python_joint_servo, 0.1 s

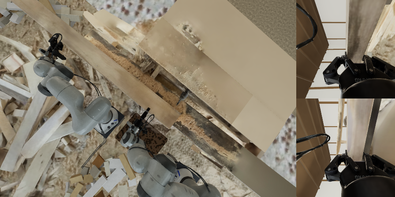R joints 88 56 4 -106 -93 87 73, 246 164 27, 100 5 0, 0 0 -100, 53. L joints 87 80 2 -56 -106 104 48, 250 1183 26, 95 33 -2, -2 0 -100, 53. Camera 196 127 1094, 11 9 -99, 63 -78 0
right.servo_j([1.543, 0.977, 0.072, -1.846, -1.623, 1.518, 1.269])
right.gripper.move(0.053)
left.servo_j([1.524, 1.388, 0.037, -0.982, -1.854, 1.811, 0.846])
left.gripper.move(0.053)

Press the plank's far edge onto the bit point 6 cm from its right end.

right.servo_j([1.544, 0.981, 0.069, -1.825, -1.641, 1.532, 1.248])
right.gripper.move(0.013)
left.servo_j([1.526, 1.386, 0.033, -0.960, -1.861, 1.819, 0.823])
left.gripper.move(0.012)
